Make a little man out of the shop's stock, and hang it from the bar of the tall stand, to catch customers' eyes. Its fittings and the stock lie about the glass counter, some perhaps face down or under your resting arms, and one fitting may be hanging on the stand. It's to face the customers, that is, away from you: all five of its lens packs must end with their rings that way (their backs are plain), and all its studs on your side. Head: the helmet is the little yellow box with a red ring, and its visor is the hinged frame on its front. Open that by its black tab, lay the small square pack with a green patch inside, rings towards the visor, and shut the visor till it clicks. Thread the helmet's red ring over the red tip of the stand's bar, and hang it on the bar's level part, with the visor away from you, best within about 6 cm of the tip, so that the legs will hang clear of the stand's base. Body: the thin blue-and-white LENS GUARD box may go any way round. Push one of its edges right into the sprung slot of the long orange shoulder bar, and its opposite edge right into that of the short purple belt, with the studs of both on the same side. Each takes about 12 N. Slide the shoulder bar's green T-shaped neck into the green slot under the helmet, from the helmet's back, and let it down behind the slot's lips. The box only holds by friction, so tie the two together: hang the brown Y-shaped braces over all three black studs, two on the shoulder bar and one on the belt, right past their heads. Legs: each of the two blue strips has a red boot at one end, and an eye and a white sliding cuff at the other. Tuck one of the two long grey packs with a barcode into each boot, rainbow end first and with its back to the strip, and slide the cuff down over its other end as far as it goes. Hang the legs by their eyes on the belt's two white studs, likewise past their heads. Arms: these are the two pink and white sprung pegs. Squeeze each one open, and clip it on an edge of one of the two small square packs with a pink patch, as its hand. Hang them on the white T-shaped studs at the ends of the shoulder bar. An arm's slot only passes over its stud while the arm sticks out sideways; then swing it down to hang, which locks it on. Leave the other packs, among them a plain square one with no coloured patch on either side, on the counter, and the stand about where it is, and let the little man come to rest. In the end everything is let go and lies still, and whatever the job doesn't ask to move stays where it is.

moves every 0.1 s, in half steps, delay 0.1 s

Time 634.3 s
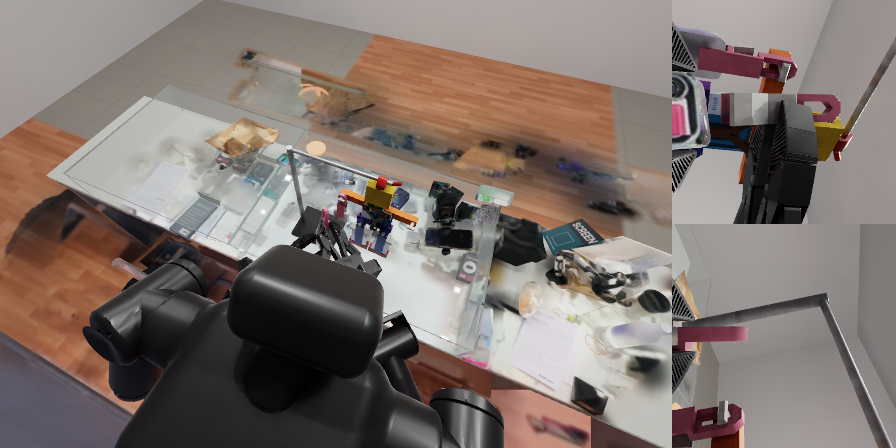C559 R492662345460492591589520541020e548674205 L490682340582462543542489410053e401670254

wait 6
L499494502
L499488502499498502490
L500482503
L500478503
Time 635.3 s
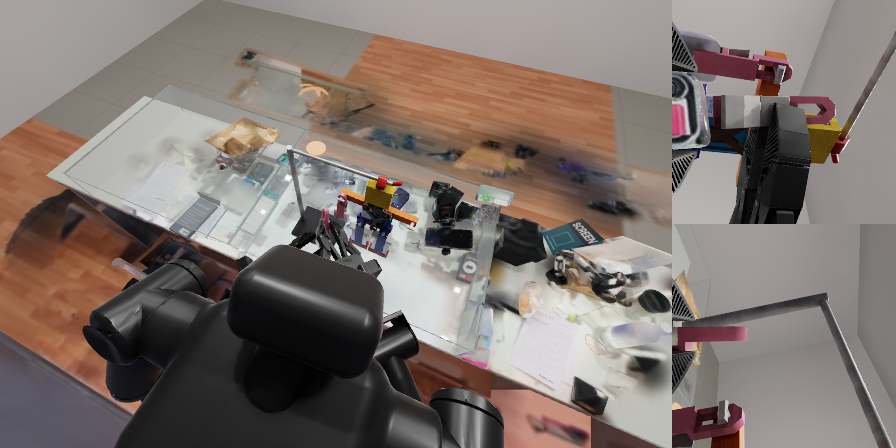C559 R492662345460493591589520541020e548674205 L490680341582463544543489410053e400669254

L502476504e480492509
L502476504e480492509
L506480499
L504482501
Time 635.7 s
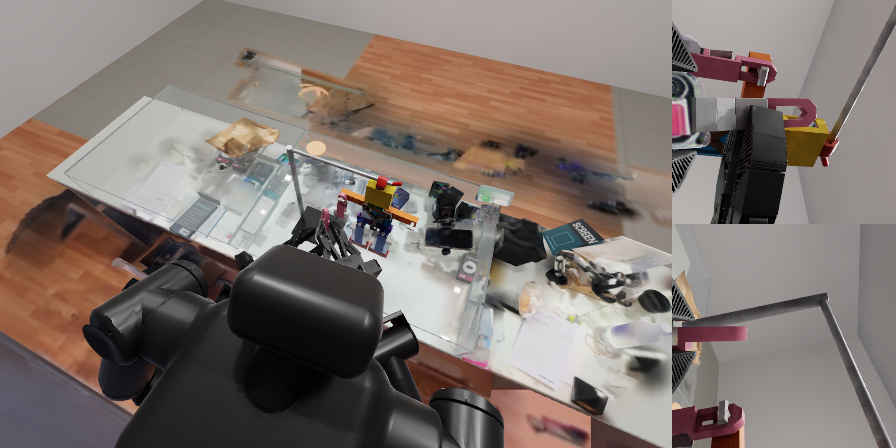C559 R492662345460493591589520541020e548674205 L490676342582463544543489410053e397668254

L502490501
hold
hold
hold
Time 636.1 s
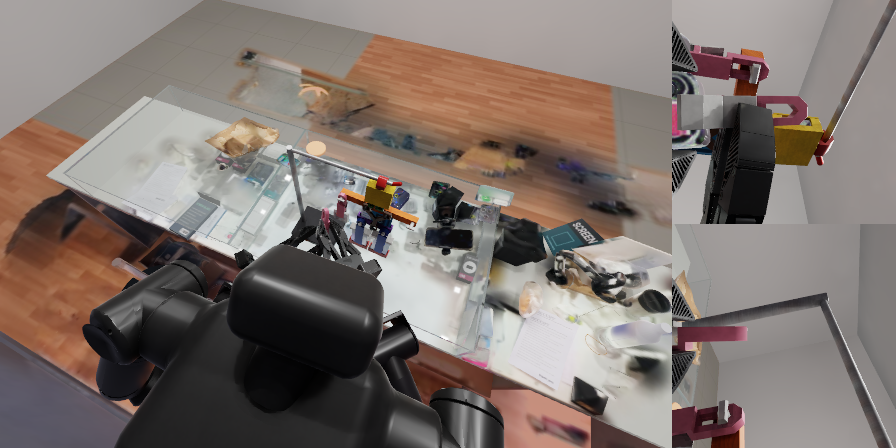C559 R492662345460493591589520541020e548674205 L490674342582463543543489410053e396668254

R498500499500500500514
hold
R496498499
R496498499500500500495
R494498498
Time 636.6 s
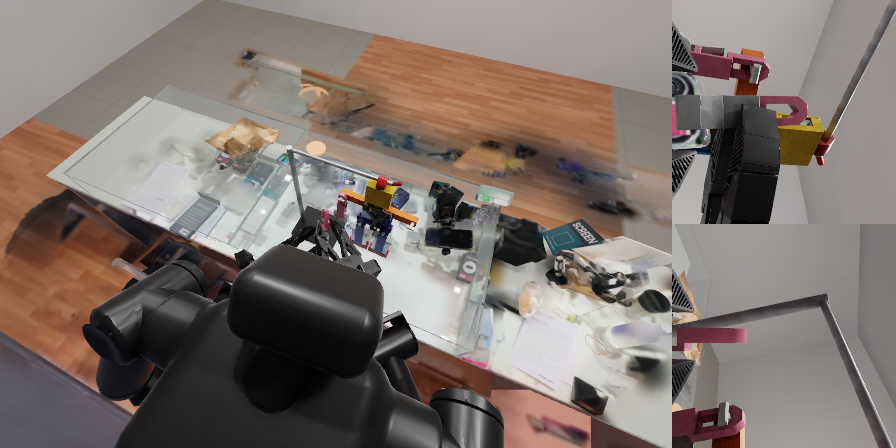C559 R491662345460493591589521541031e548673205 L490674342582463543543489410053e396668254

R495498496500500500504e512498504
R498500499500500500517e513498506
R497498500501498498516
R497500500501500498510
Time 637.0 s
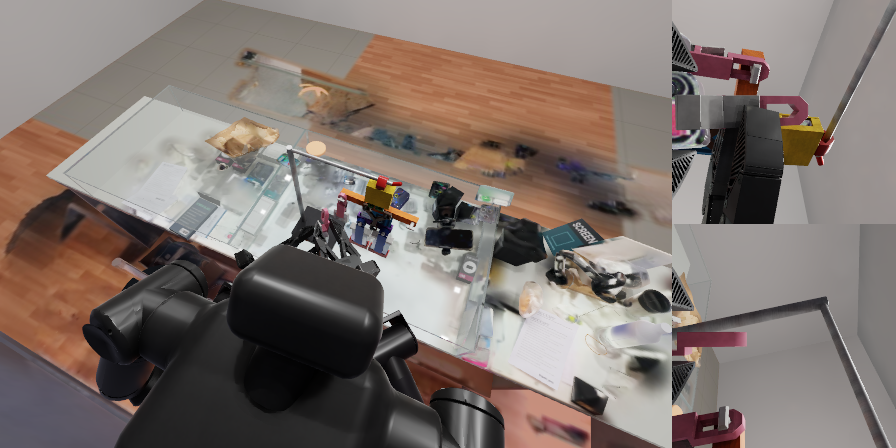C559 R491662345460492591589520541041e549673206 L490674342582463543543489410053e396668254

hold
hold
hold
hold
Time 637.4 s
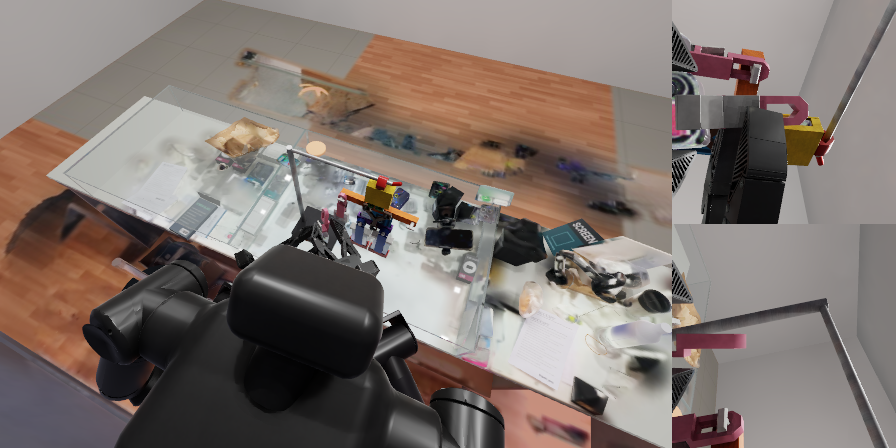C559 R490662345460492591589520541044e550673205 L490674342582463543543489410053e396668254

R503500492
R507500485
R516502467
R522504453
R522508456498488509500
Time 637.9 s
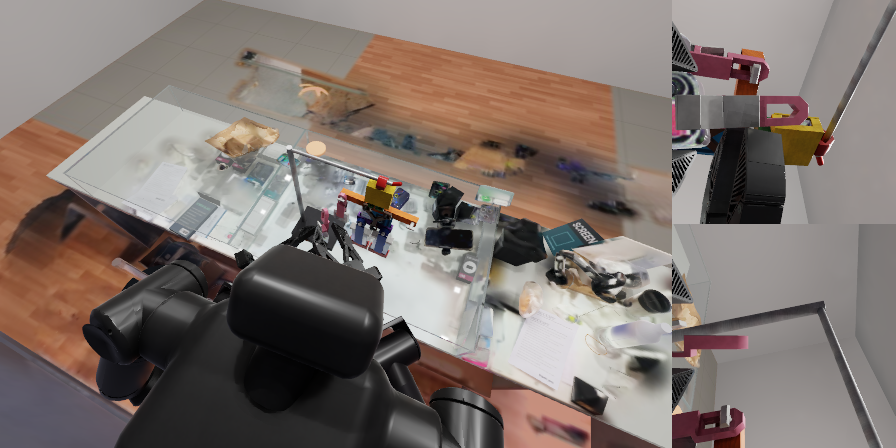C559 R493662339460492591589520541044e553671202 L490674342582463543543489410053e395668255

R520506468495474516500
R527506488497462523500 L501496498491526495490
R526500503501450531500 L501490496482554488490
R536500513509448533500 L500474497480570489490
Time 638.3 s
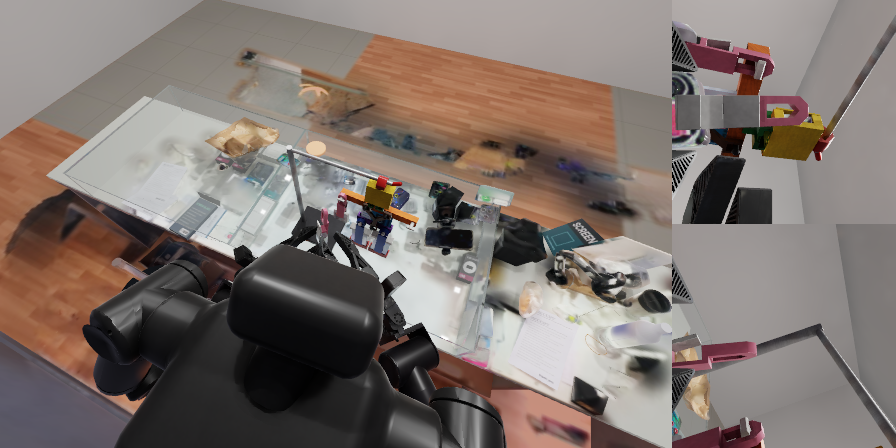C559 R495663333437483576567538564044e560669203 L490674341587462530524480405053e391666262

R539496515516450531500e508520586 L499466494481576492490
R529496521517462524500e491520585 L496458492485572496490
R517490526516470518500 L495460493487568500490
R506492518510484510500 L497476500493538502490
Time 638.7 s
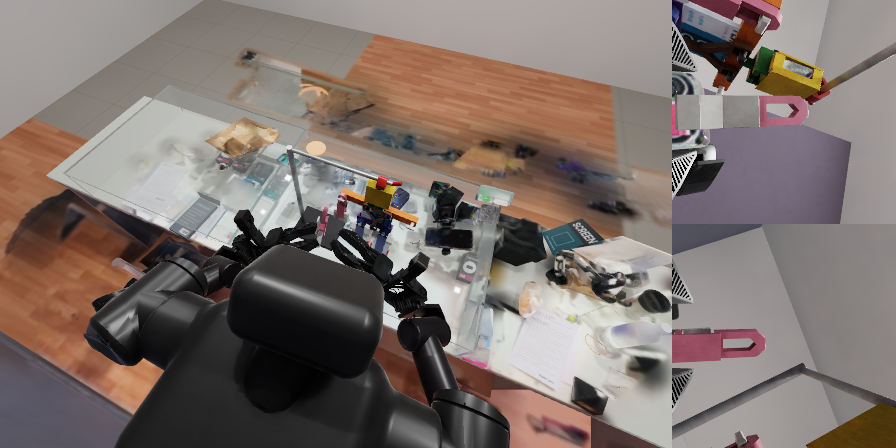C559 R500662335422462550535539585044e562672216 L489667337590459487471465411053e383661281

R503494512 L501490511502508501490e505500517
L503502500e507508495
L502500501
hold
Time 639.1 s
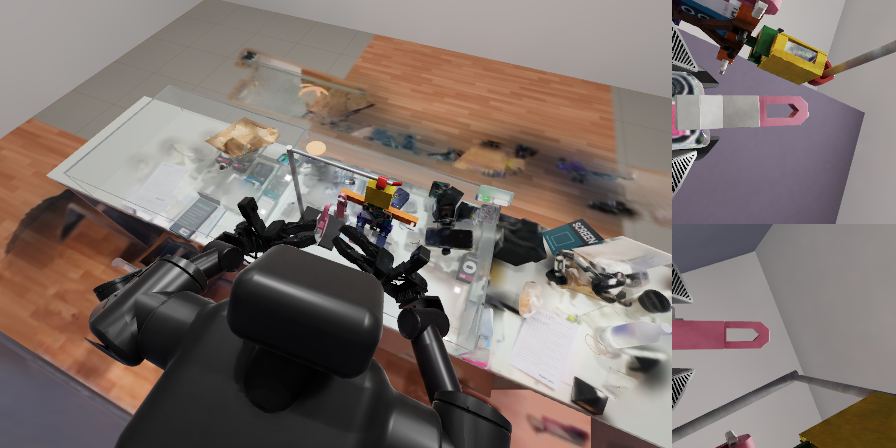C559 R500661336422460548534538586044e561672221 L489666338590459483468465412053e383660286

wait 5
R487492507
R472484516498498499500
R464480520
R464478523
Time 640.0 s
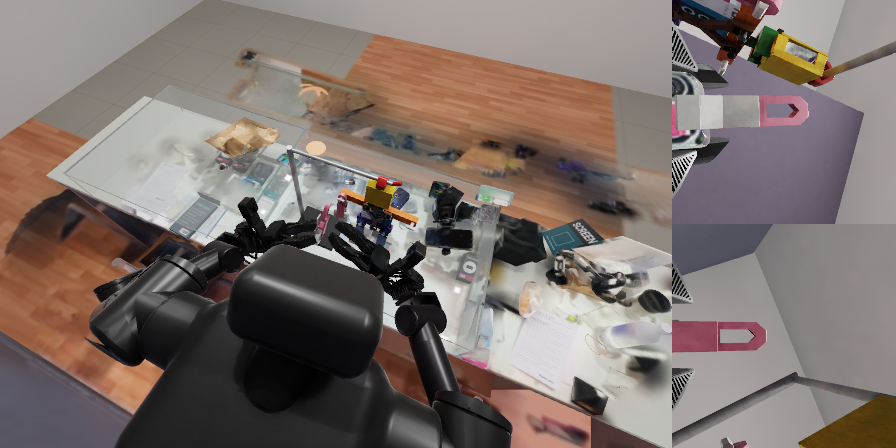C559 R496659339421461548533539586044e560673224 L489666338590459484468465412053e383660286

R471484518
R478488511
R489496507501498498460
R495500503501498498460
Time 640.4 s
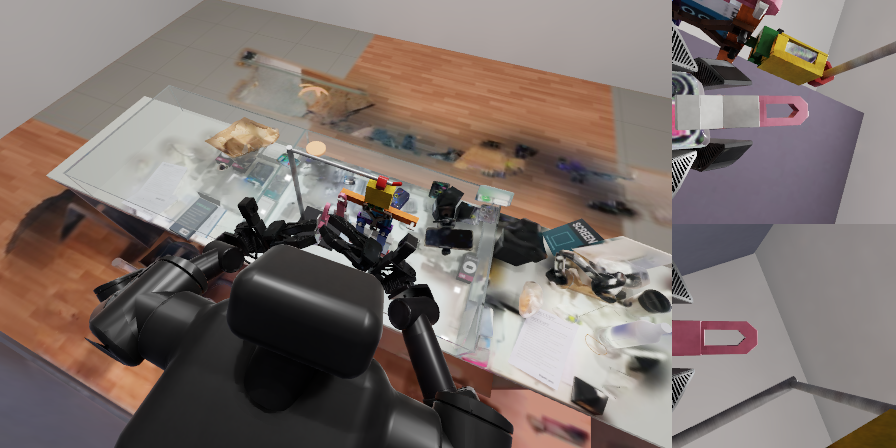C559 R491656341421461547532538587034e559673227 L489666338590459484468465412053e383660286

R500502503500500500467
R498502499500500500478
R498502499500500500478
R498502499500500500478
L500500500500500500516
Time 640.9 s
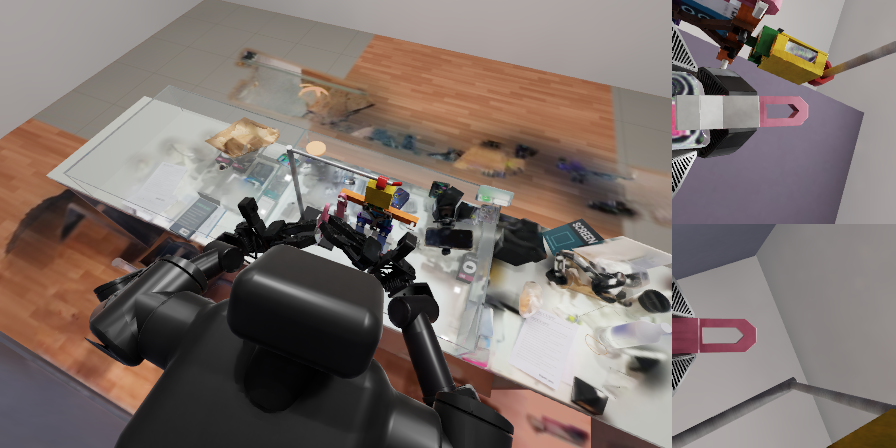C559 R491656342421461547532538587024e558673227 L489666338590459484468465412053e383660286

L499500502500500500516
L499500502500500500512
L498500499500500500505
L489502501
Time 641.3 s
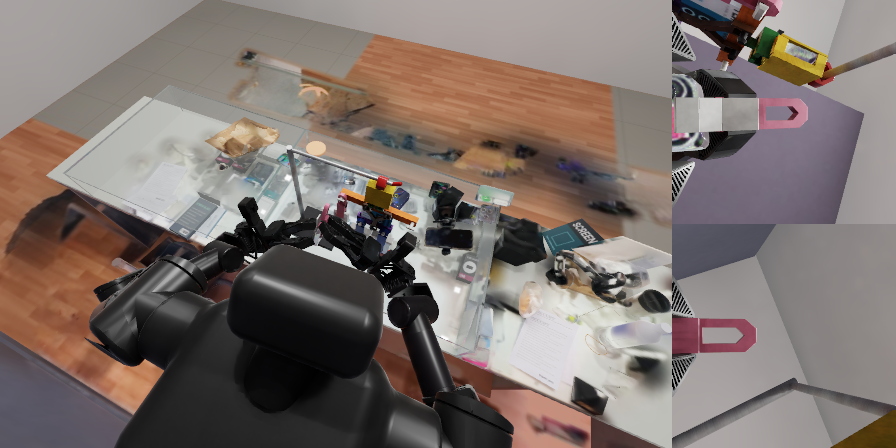C559 R491656342421461547532538587024e558674227 L489666339590459484468465412067e383660286

L480506502
L461518507
Re512496502 L447526509
Re513496503 L451526507505494509536
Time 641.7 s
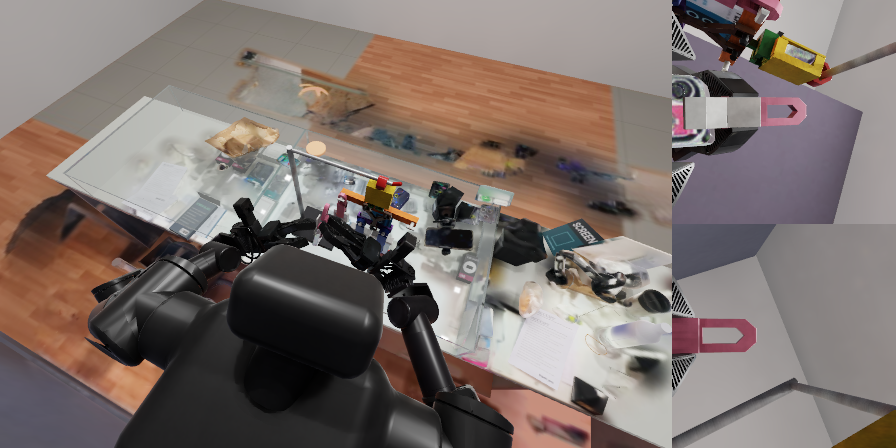C559 R491656341421460547532538587024e559673227 L483669340590459484468465412067e381658285

L460524502510486516536
R514502498504506488490 L469522494515482520527
R526506493509512476490 L474524487515480522511
R545512482518522458490 L474520487517480524500
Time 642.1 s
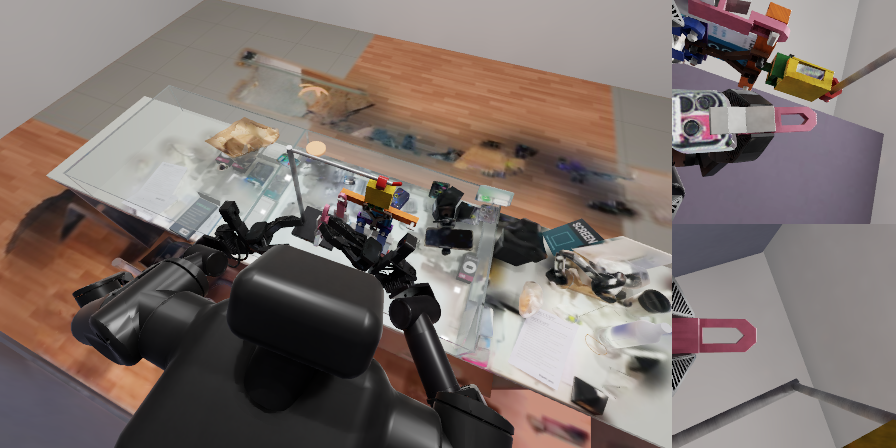C559 R493657341420466549539532586024e563671224 L477673341596473493485472405103e375653281

R556518475525528446490 L476522486517482524500
R560518473528530443490 L478520485514484521500e471468459
R555520472525532443490 L478518485512484520500e477472459
R550520473524534445490 L486508492507490511500
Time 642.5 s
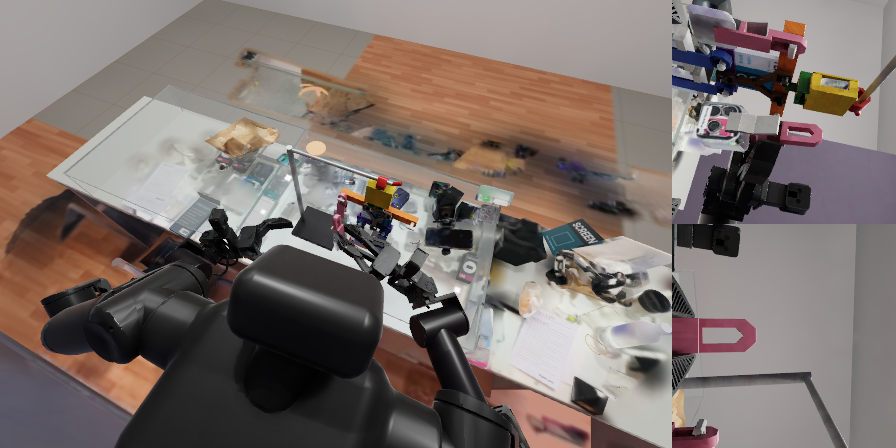C559 R504662336423489563564494577024e573665213 L472677340599489505503483401103e370647276

R545522472524532445490e524464427 L495502491
R541522471524532445490e516464428 L499500494
R543520475522536446490
R540518475519536447490
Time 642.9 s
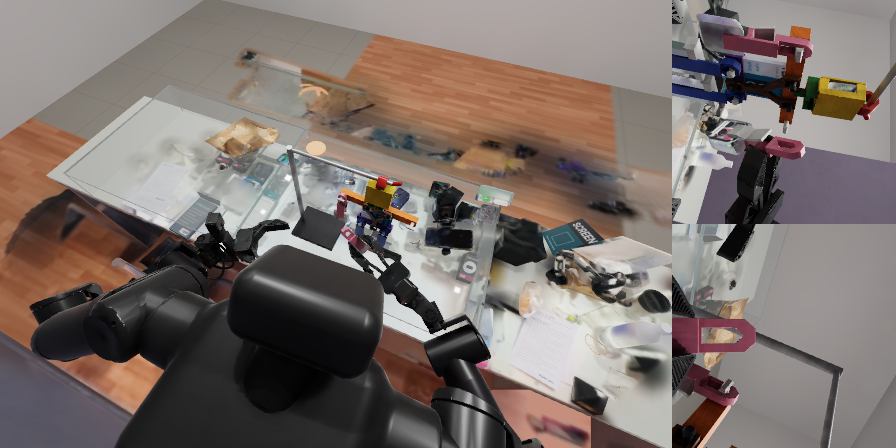C559 R513666332441505580569452554024e578657200 L472678339599490506504483402103e368646273

R540514475518536445490
R544506476518536445490
R547498479517538447490
R558490482514538447490
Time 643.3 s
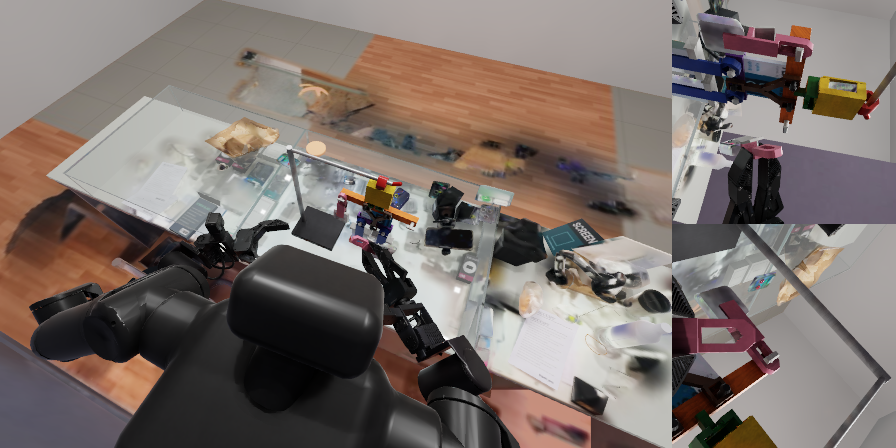C559 R525668329471512595552419527024e579651190 L472678339599490506504483401103e368646273

R563482481511536447490
R576470484512536446490
R584464488511538447490e464514481
R584466497509532453490e468520492
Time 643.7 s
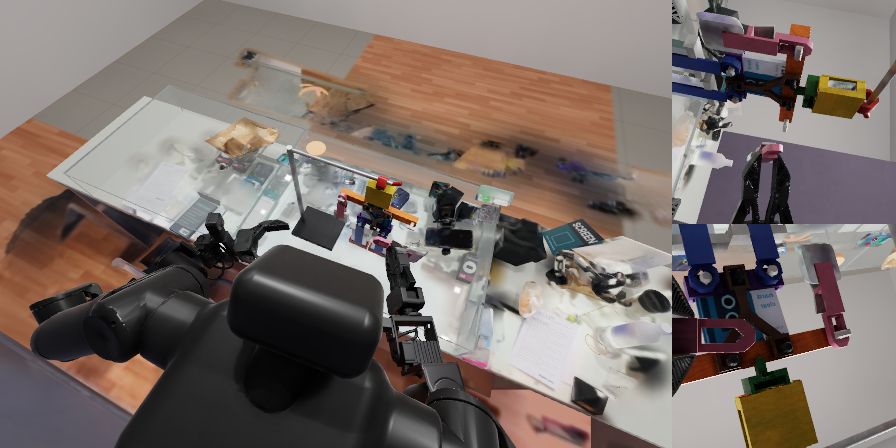C559 R542662326503508600517402507024e575651185 L472678339599490505504483401103e368646273

R579472507505528461490
R556484519503516477490
R526494531501504496490
R514496521
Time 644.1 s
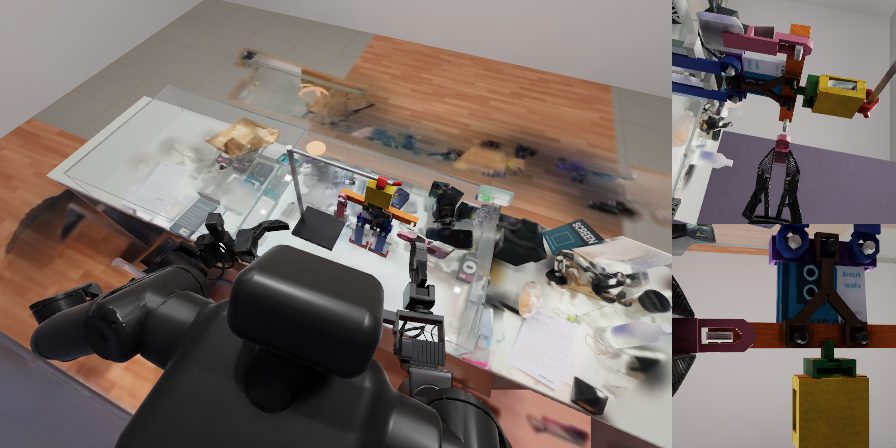C559 R552659329516505599501400505024e571655186 L472678339599490505504483401103e368645273

R508492509
R503496502
R502496501
hold
hold
R503498500
R503498500
R502498501
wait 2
R505500504502498501490
R505500507
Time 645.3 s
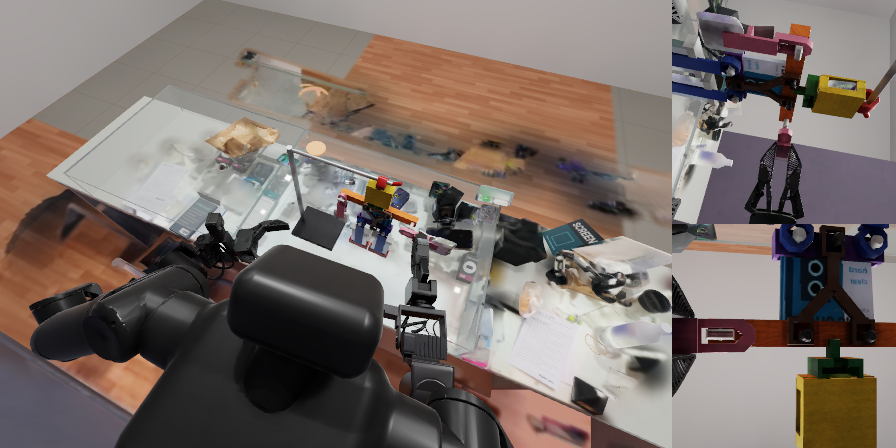C559 R553659330515505599501400504024e572656188 L472678339599490505504483401103e368645273

R507498508500498500490
R505500509500496503490
R508498512
R510496513
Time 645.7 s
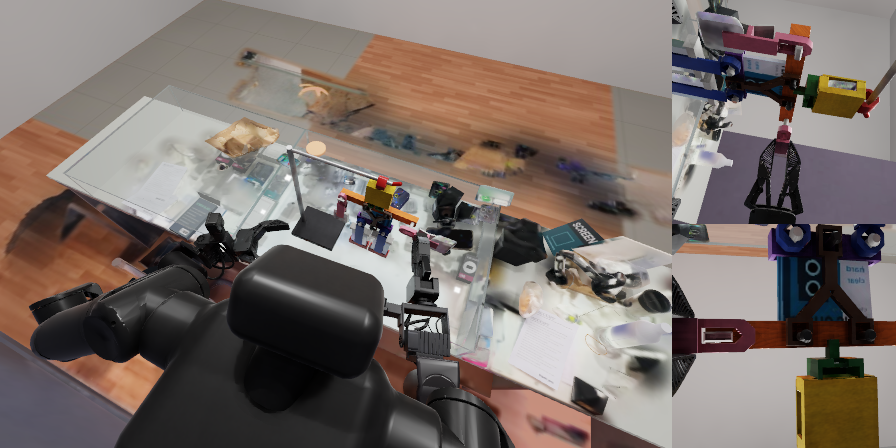C559 R554659332513505599503400504024e573655189 L472678339599490505504483401103e368645273

R509498515
R510500516
R512500517
R512498517
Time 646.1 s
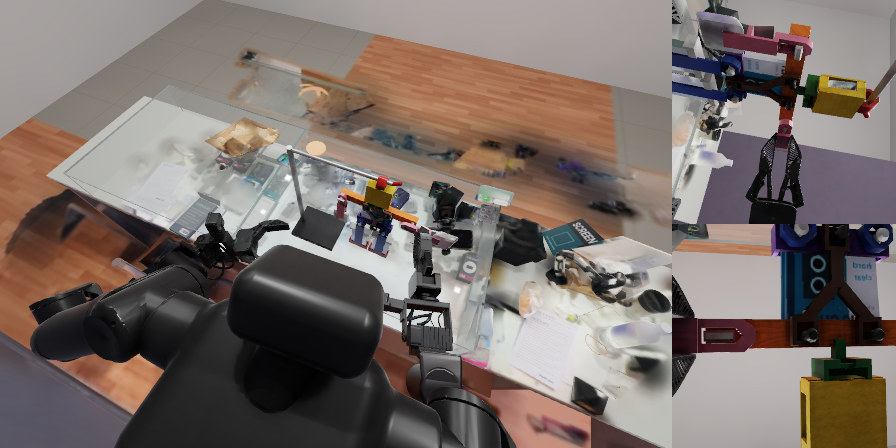C559 R556659335513505599502400504024e574656191 L472678339599490505504483401103e368645273

R509498515
R508498512
R505498507
R503498502
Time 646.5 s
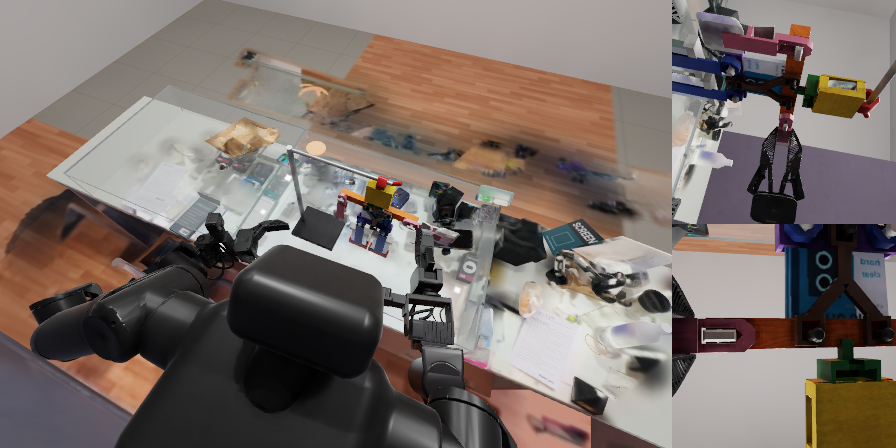C559 R557659337513504599502400504024e574657193 L472678339599490505504483401103e368645273

hold
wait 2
R503504500508500512490
R504508498516498525490
R502516497519498538490
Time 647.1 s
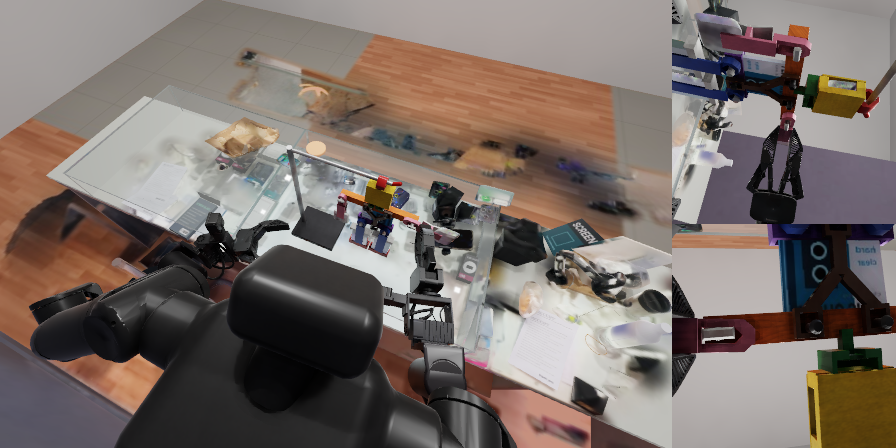C559 R557660337512499599512401498024e573658192 L472678339599490505504483401103e368645273

R504518498524500547490
R503522500524502550490
R503522500523504551490
R499520502523502551490
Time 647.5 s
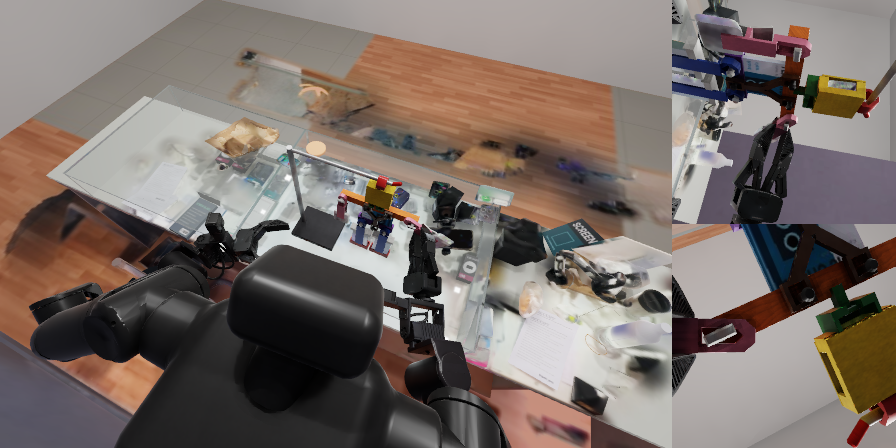C559 R556663337515486598547414480024e566661191 L472678339599490505504483401103e368645273

R496520502523502551490
R495520503525502553490
R491518505526502551490
R488518508524502550490
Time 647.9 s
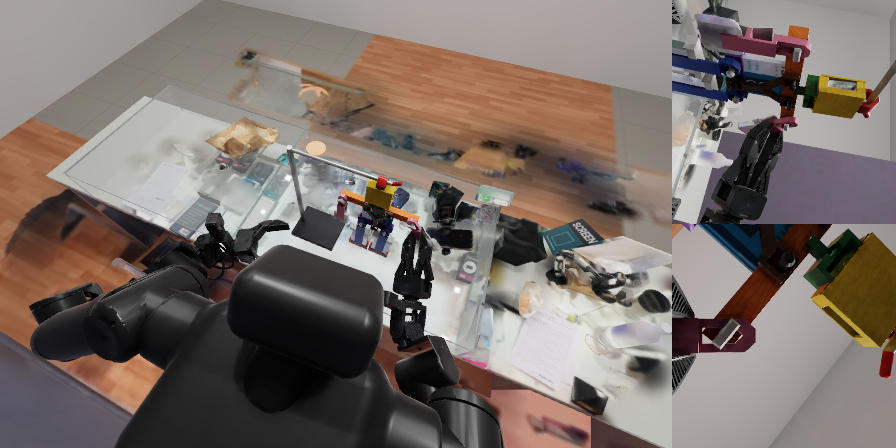C559 R555666338523475594575443466024e557667194 L472678339599490505504483401103e368645273

R485516509525502553490
R483512509525502553490
R481510511525500553490
R484508510521500545490
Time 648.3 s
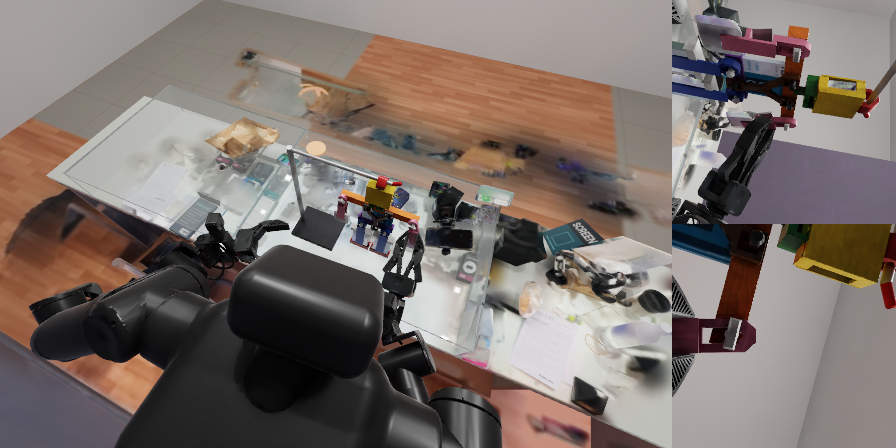C559 R552668339535469588590484459024e548672201 L472678339599490505504483401103e368645273

R487506507517502534490
R492504504509500517514
R496502502502500504513e521500509
R500502500500500500511e526498506
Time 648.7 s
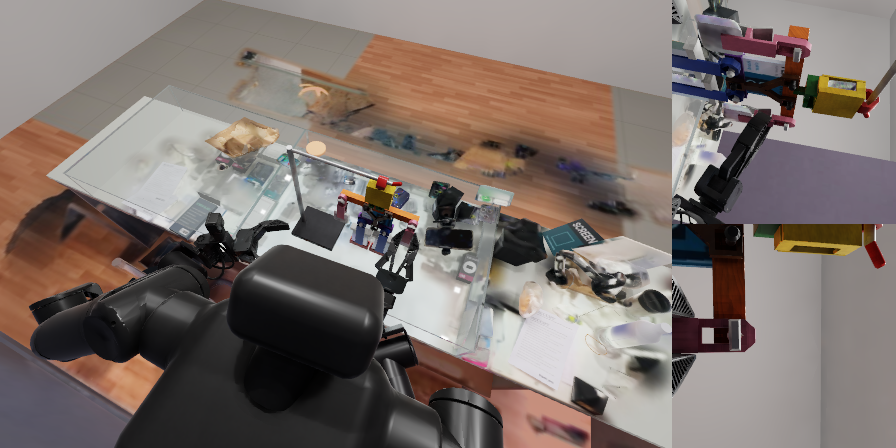C559 R551669340541469586590500457032e543674205 L472678339599490505504483401103e368645273

R496498502
hold
hold
hold
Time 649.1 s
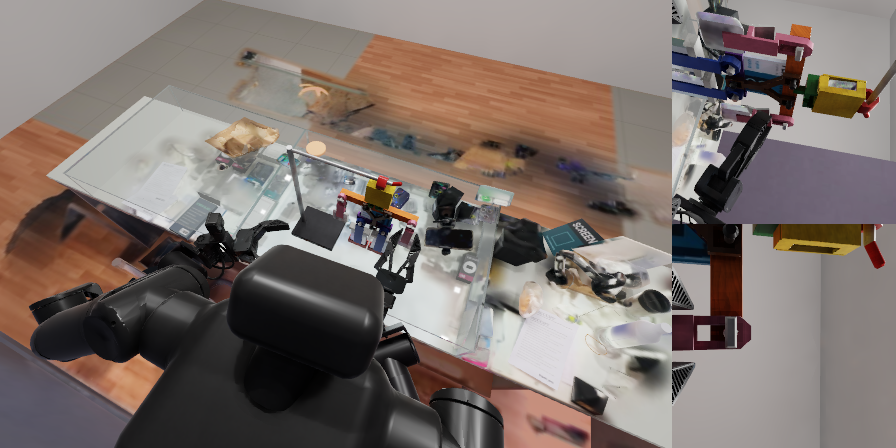C559 R550669340540468586591500457036e545674205 L472678339599490505504483401103e368645273

hold
R496504492
R492506484
R482514465
R476520453
R479526450492490501540e529478454
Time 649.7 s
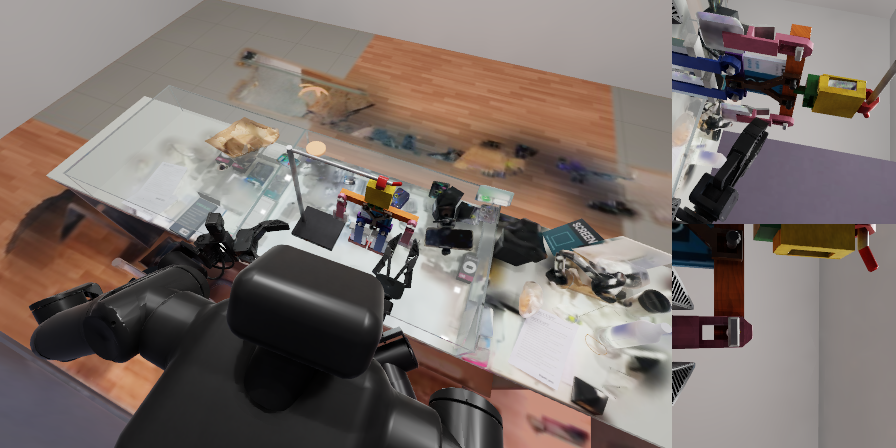C559 R548670334541468586590500457036e547672201 L472678339599490505504483401103e368645273

R485528452486478502540e552468444
R490526454483468502540
R498528458482464504540
R501524460482460501529
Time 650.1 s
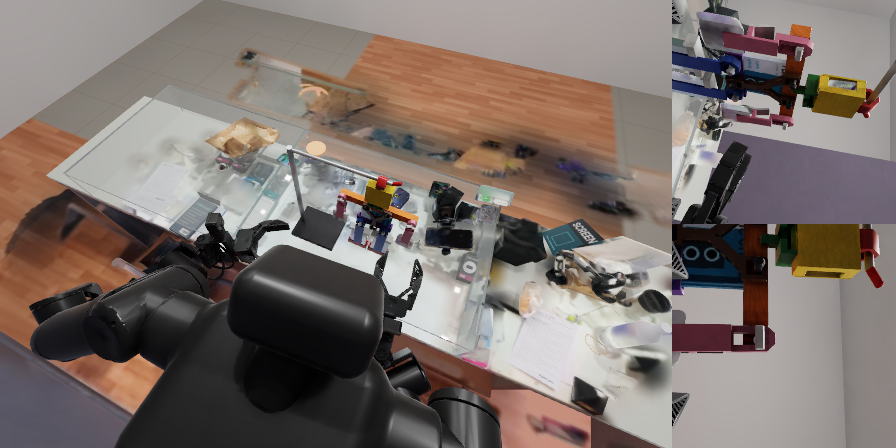C559 R545676326522479595597499477086e559664192 L472678339599490505504483401103e368645273

R501522460480460499517
R501520463482464501506
R500520464484466500500
R500514474490476500500
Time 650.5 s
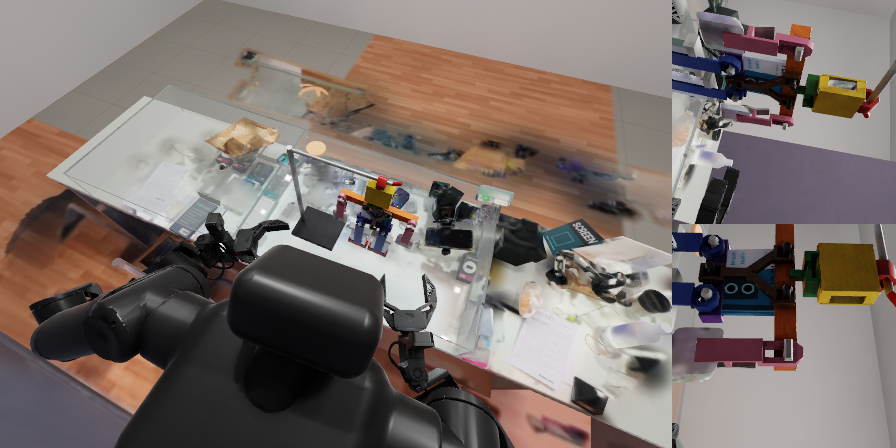C559 R545681318495492600600500505104e575652187 L472678339599490505504483401103e368645273

R502508484493486499500
R499504492496494499500
Re497498495
hold
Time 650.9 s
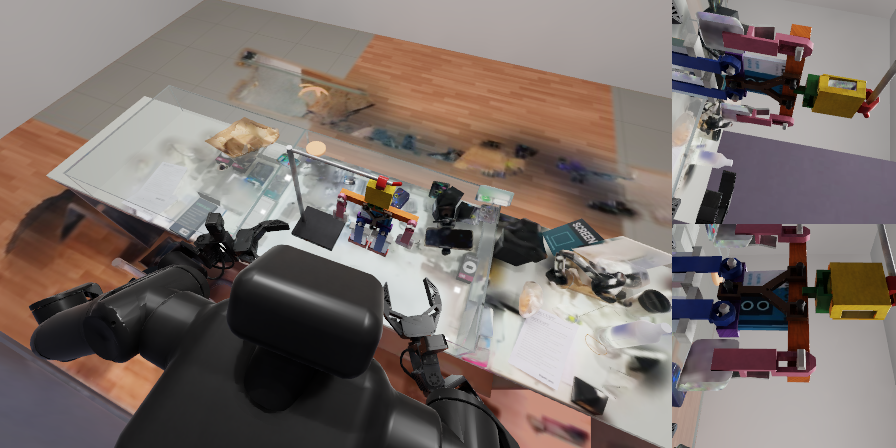C559 R545682316489496599599500511104e580647186 L472678339599490505504483401103e368645273

hold
hold
hold
hold
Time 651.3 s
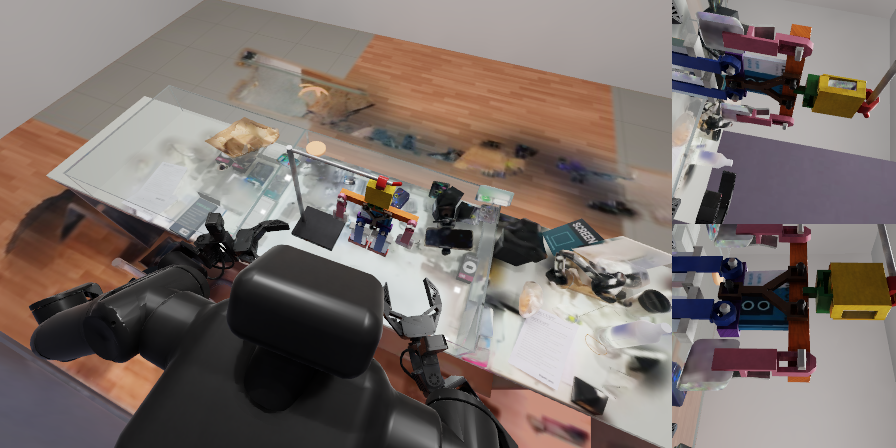C559 R546682316489496599599500511104e580647185 L472678339599490505504483401103e368645273

hold
hold
hold
hold
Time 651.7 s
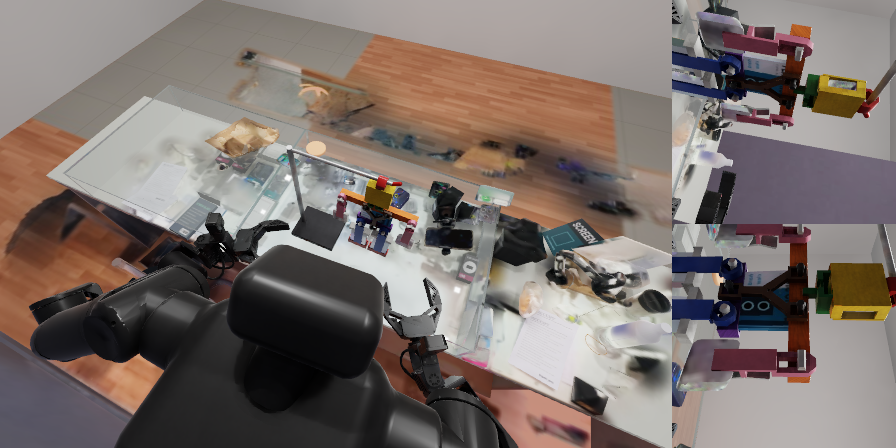C559 R545682316489496599599499511104e580647185 L472678339599490505504483401103e368645273

hold
hold
hold
hold
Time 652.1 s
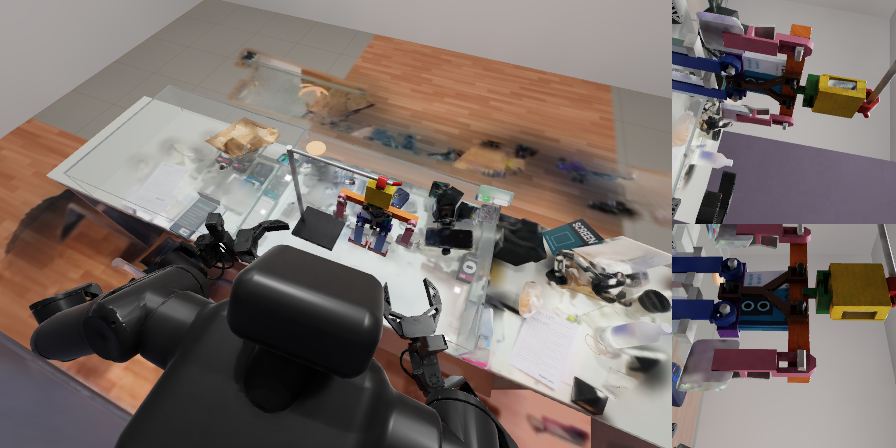C559 R545682316489495599599499511104e580647185 L472678339599490505504483401103e368645273

hold
hold
hold
hold
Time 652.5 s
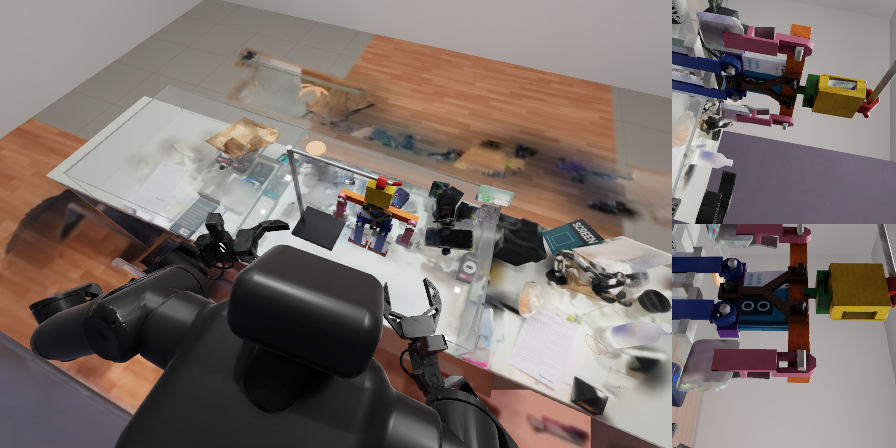C559 R545682316489495599599499511104e580647185 L472678339599490505504483401103e368645273

done
